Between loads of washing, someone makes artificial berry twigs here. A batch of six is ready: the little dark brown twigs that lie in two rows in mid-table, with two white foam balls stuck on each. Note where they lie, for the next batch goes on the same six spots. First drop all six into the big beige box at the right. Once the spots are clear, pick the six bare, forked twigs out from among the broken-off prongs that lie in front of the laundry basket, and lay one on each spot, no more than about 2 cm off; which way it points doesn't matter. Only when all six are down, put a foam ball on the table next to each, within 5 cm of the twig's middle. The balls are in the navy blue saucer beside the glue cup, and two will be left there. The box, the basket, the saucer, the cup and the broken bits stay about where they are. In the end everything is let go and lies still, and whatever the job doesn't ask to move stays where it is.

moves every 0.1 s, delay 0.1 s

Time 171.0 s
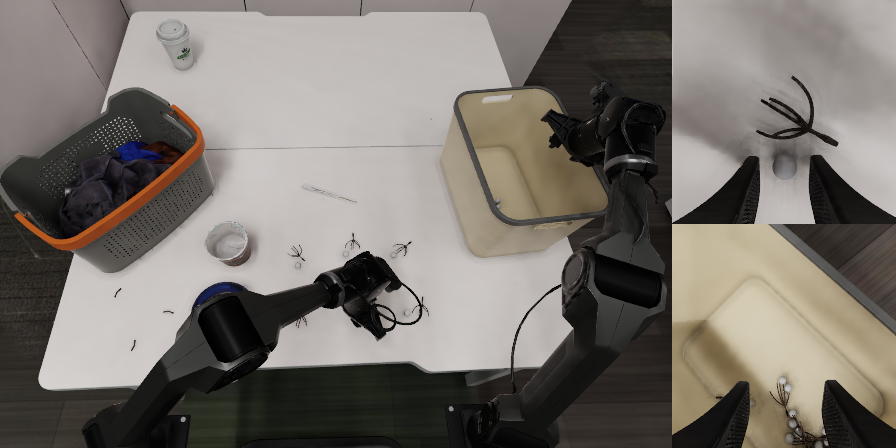C561 R624655376517587546576518438039 L521715306498600498556500417027

L499502500
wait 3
L500491500
L500482500
L486475500499498500500
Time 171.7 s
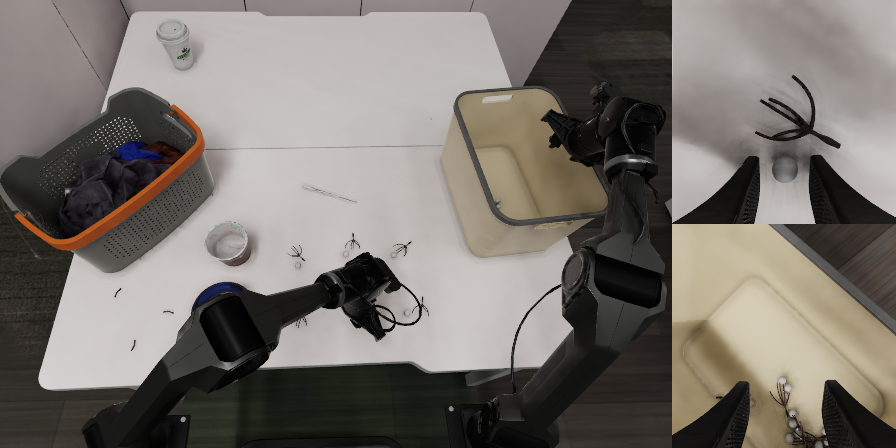C561 R624655376517587546576518438039 L521716306497600498556500417028

L473467501500496499500
L449470502500491499500
L429478504500487499500
L418486505501483499500
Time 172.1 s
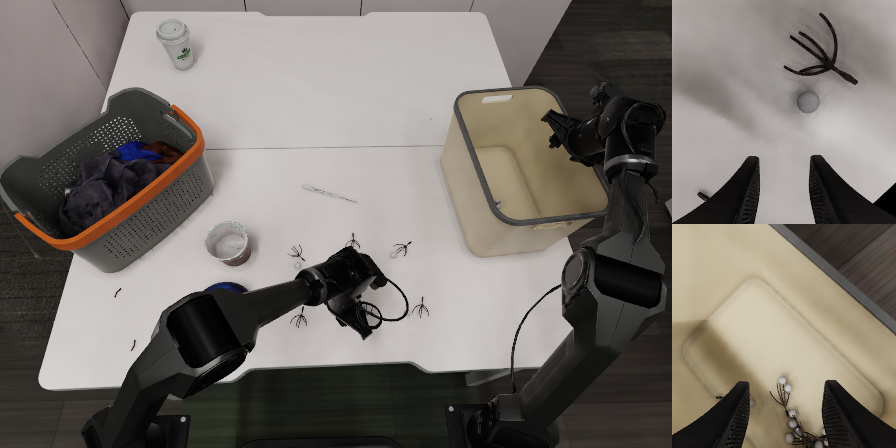C561 R624655376517587546576518438039 L509708305496600497559500420028

L416490506501481498500
L417493506502478498500
L417494506502477498500
L417497505502474498500
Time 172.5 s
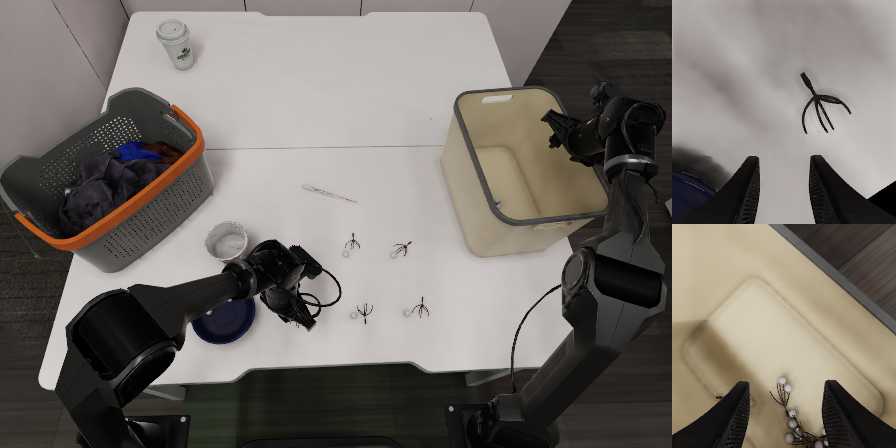C561 R624655376517587546576518438039 L480705305497600496576500435028

L417499505502472499500
L426501505502473499500
L434502505502474499500
L453502504502481499500
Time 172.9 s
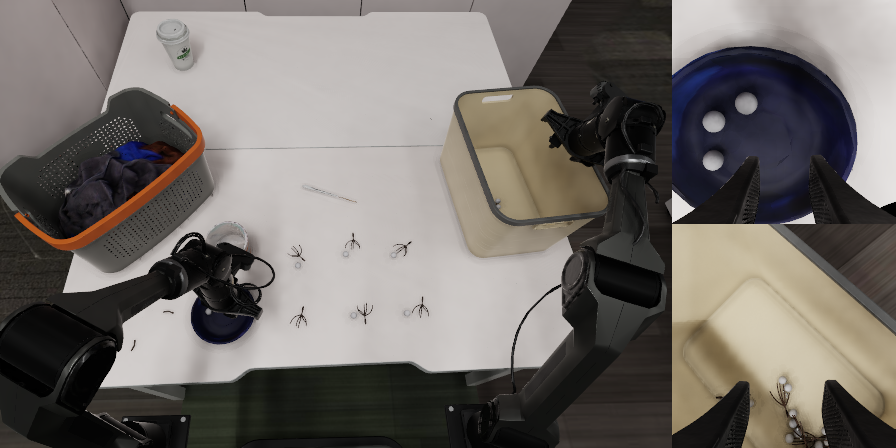C561 R624655376517587546576518438039 L453706306498600495592500461028

L469502503502486499500
L485500503502493499500
L494498503502497499500
L498497502
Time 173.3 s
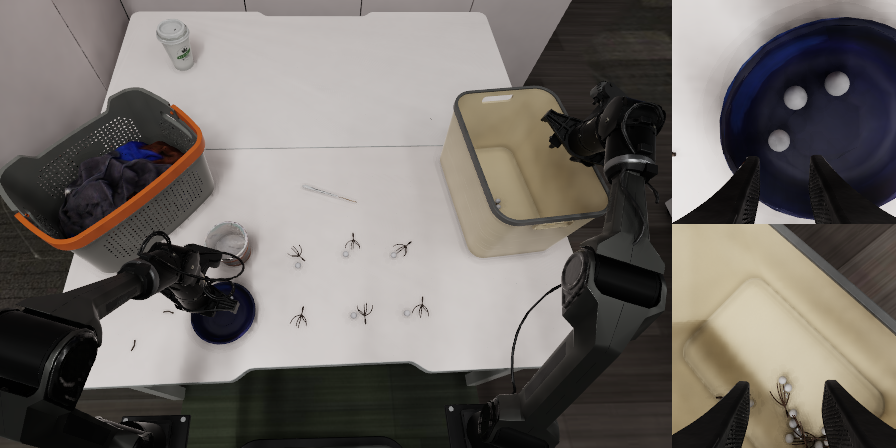C561 R624655376517587546576518438039 L443707306499600496597500475028

L499497502
L499497502
L499497502
L500497501
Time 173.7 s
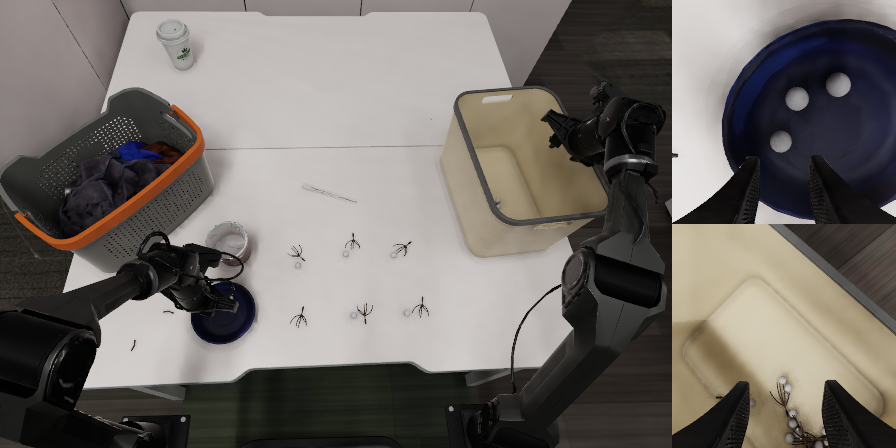C561 R624655376517587546576518438039 L443707307500600497597500475028

hold
hold
hold
hold
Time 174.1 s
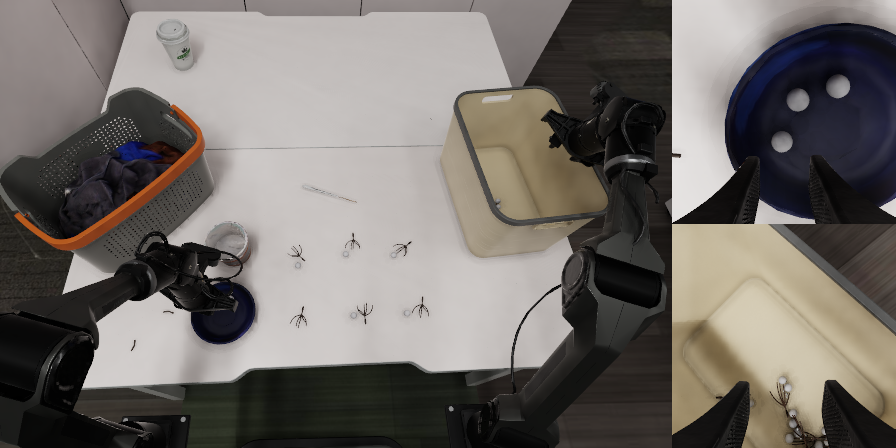C561 R624655376517587546576518438039 L443707307500600498597500475028

L500507500
L500513500
L500518500
L500522500
L500519499
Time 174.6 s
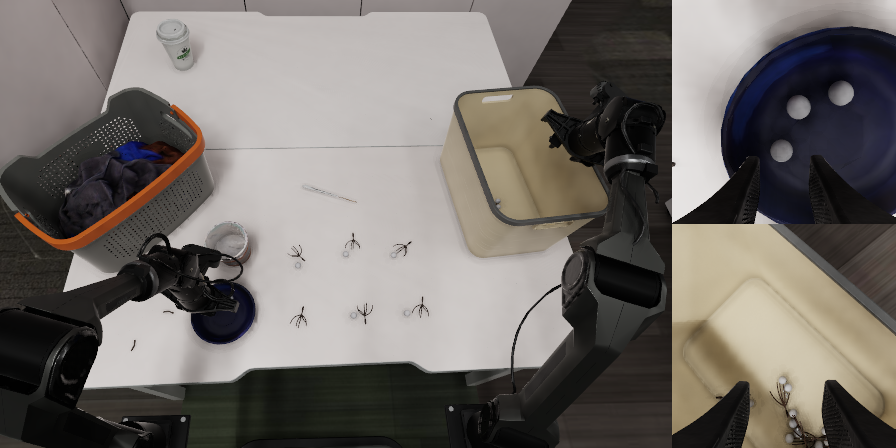C561 R624655376517587546576518438039 L443710307500600499597499475028

L499515499
L499510499
L500508499
L500506498
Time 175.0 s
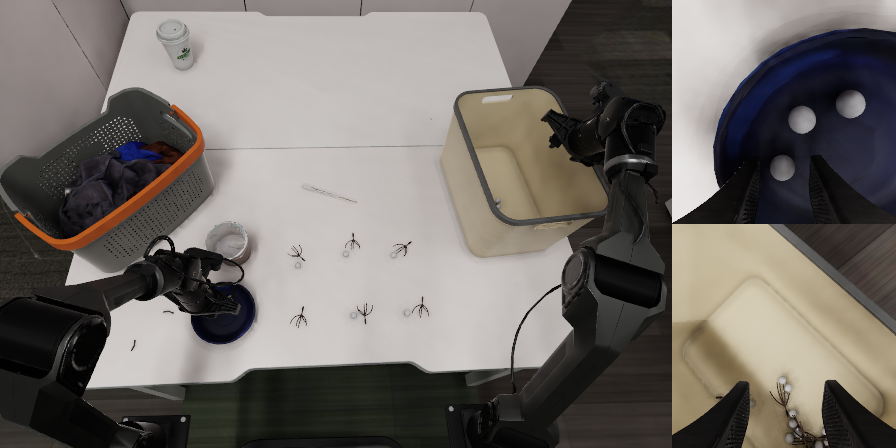C561 R624655376517587546576518438039 L443713308500600499597499475028

L500505498
L500504498498500501495
L500504498498500501495
L500503498499500501492
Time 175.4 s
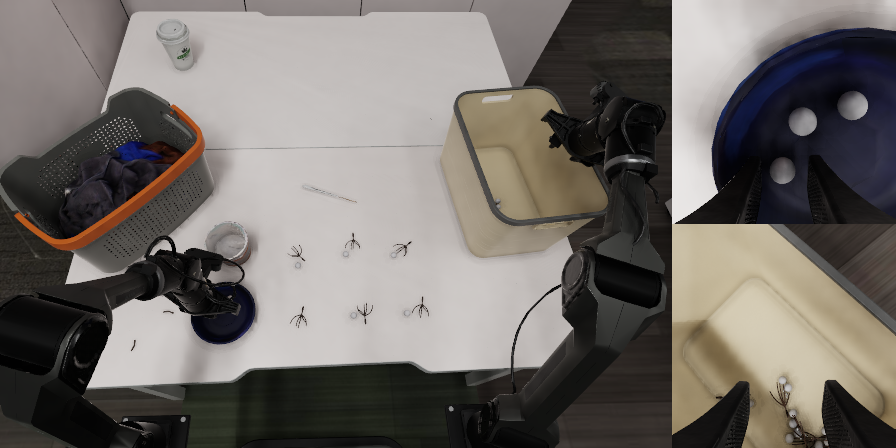C561 R624655376517587546576518438039 L443714307500600498597499475025

L499502499499500500492
L499501500500500500492
L500500500500500500493
L500493500500500500494
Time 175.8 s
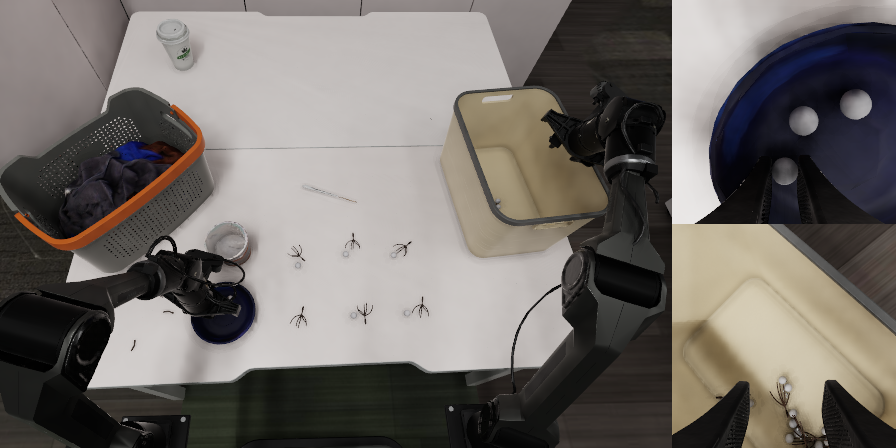C561 R624655376517587546576518438039 L443714307500600497597499476014

L500486500500500500495
L502478500500500500495
L505472501500500500495
L505478501501500500506
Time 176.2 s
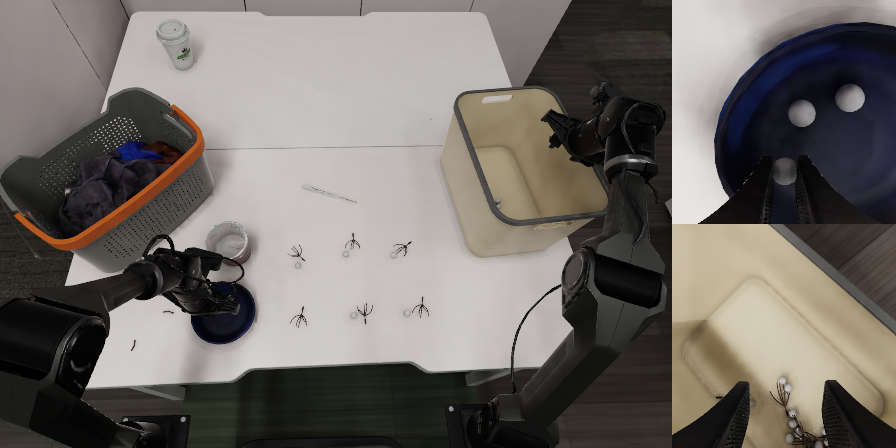C561 R624655376517587546576518438039 L443711307500600497597499476013

L503486500
L502493500
L502495501
L502495500
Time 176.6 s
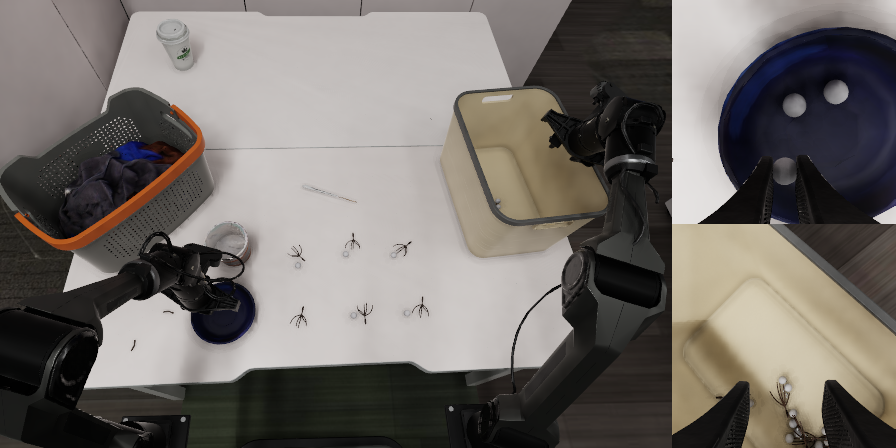C561 R624655376517587546576518438039 L444708307500600498597499476013

L501495500
L501496501
L501497501
hold
hold
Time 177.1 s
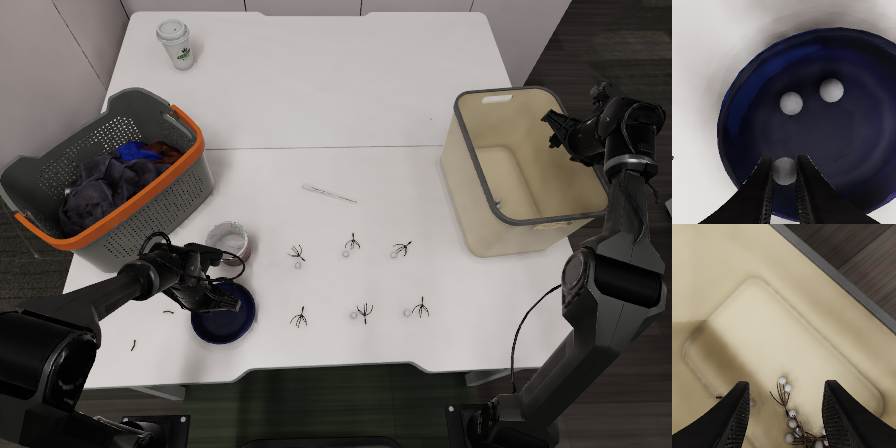C561 R624655376517587546576518438039 L444707307500600498597499476013

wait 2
L508497498500503500500
L517494496500506500500
L541493491500513500500
L560493487500519500500
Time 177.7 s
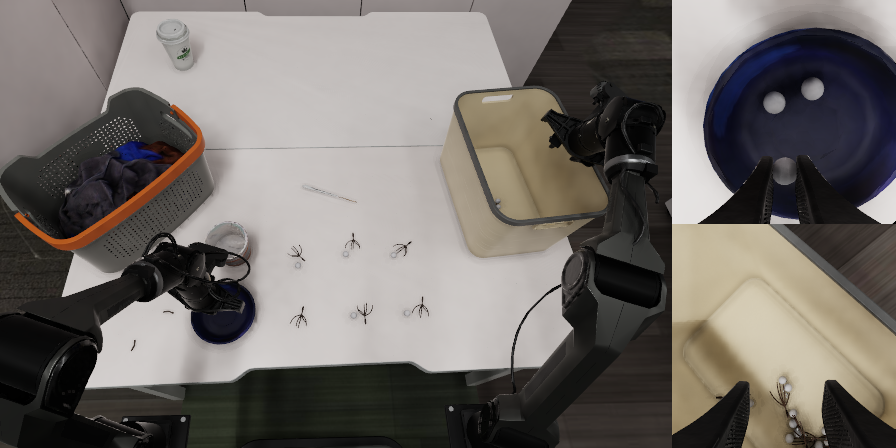C561 R624655376517587546576518438039 L448706306500600498596499471013

L575499483499521500500
L580506481499521501500
L571519481498517501500
L559526483498513501500
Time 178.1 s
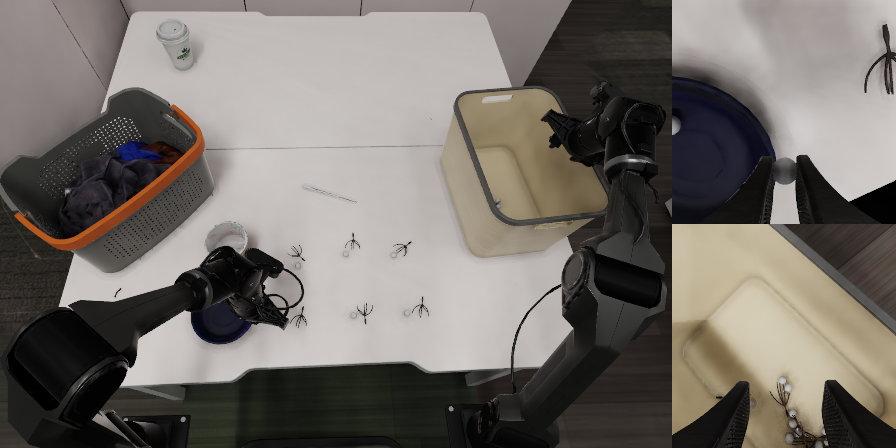C561 R624655376517587546576518438039 L473704302500600499586500448013

L535528490499507501500
L518527495499503500500
L507522500
L503517501
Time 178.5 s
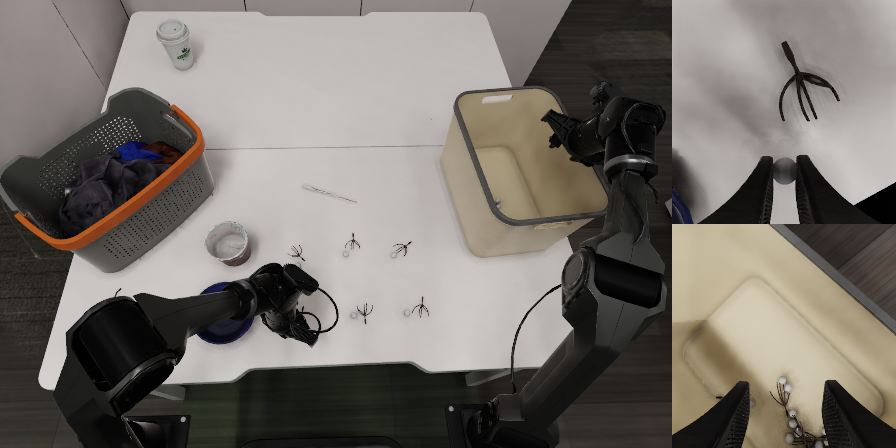C561 R624655376517587546576518438039 L484712298498600497580500440013

L502513501
L501510500
L500508499
L500507499
